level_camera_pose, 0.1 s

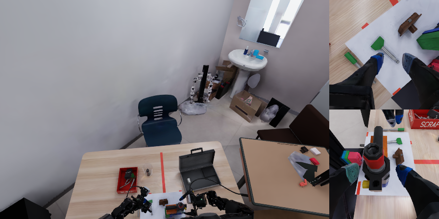R 90 1109 279, -88 47 -9, -10 2 99, 61. L -115 1168 312, 45 84 29, 80 -23 -56, 32. Camera 1256, -1 71 70, 100 1 0
R523777320412547491490502599061 L471792328545584529580477444032

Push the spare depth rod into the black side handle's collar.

R523777320412547490490502599062 L464793333527593524593481468032
